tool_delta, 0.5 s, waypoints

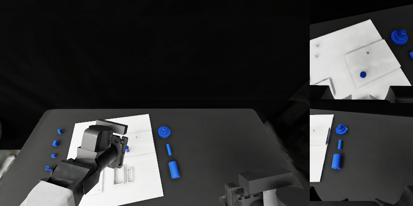R 218 456 41, -12 72 68, 99 1 17, 49. L -129 525 185, 16 76 63, 97 0 -25, 34. Camera 621, 1 76 65, 100 -2 0

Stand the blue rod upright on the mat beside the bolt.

R500500500500500500499 L503506564500499501499
